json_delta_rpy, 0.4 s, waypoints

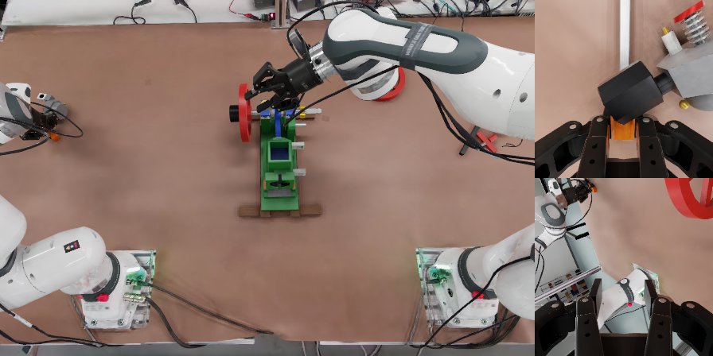R 392 75 353, -17 83 -53, -21 -56 -80, 45. L 496 835 18, 10 8 -99, 72 -69 1, 21. Camera -47 30 1042, 33 2 -94, -1 -100 -3

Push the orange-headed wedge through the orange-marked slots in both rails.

{"right": {"position": {"x": -0.2, "y": 0.5, "z": 0.6}, "rotation": {"roll": -0.6, "pitch": -0.3, "yaw": 0.1}}, "left": {"position": {"x": -42.8, "y": 17.5, "z": 25.0}, "rotation": {"roll": -0.2, "pitch": 0.1, "yaw": -0.7}, "grip": 0.00}}
